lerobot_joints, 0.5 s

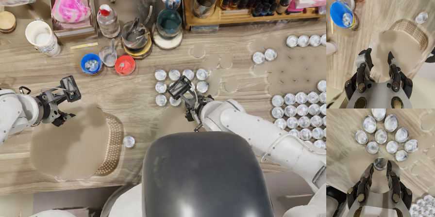R joints -52 -53 23 -108 -49 22 61, 354 -54 52, 33 29 -90, 67 -75 1, 37. L joints 26 -10 0 -103 38 -32 -22, 338 324 102, 19 -41 -89, -91 -42 0, 42. Camera 139 39 1342, 16 0 -99, -1 -100 0
{"right_j1.pos": -52.2, "right_j2.pos": -52.6, "right_j3.pos": 23.0, "right_j4.pos": -108.2, "right_j5.pos": -49.0, "right_j6.pos": 21.8, "right_j7.pos": 61.4, "right_grip.pos": 31, "left_j1.pos": 26.2, "left_j2.pos": -9.8, "left_j3.pos": 0.5, "left_j4.pos": -102.7, "left_j5.pos": 38.4, "left_j6.pos": -32.2, "left_j7.pos": -21.9, "left_grip.pos": 35}

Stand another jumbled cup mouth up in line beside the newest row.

{"right_j1.pos": -53.0, "right_j2.pos": -53.7, "right_j3.pos": 23.4, "right_j4.pos": -106.8, "right_j5.pos": -49.7, "right_j6.pos": 25.0, "right_j7.pos": 61.1, "right_grip.pos": 29, "left_j1.pos": 26.2, "left_j2.pos": -9.8, "left_j3.pos": 0.5, "left_j4.pos": -102.7, "left_j5.pos": 38.4, "left_j6.pos": -32.2, "left_j7.pos": -21.9, "left_grip.pos": 35}
